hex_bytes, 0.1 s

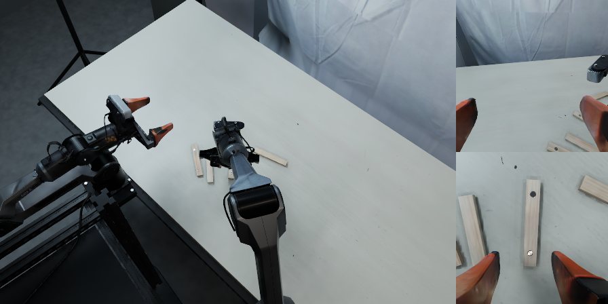R 9 1017 571, 3 97 23, 99 -1 -10, 47. L -191 873 643, 77 17 62, 63 2 -78, 100. Camera 1074, 0 86 51, 100 0 0

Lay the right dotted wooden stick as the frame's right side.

84281186D7F67F581F8B1800800800800800800000
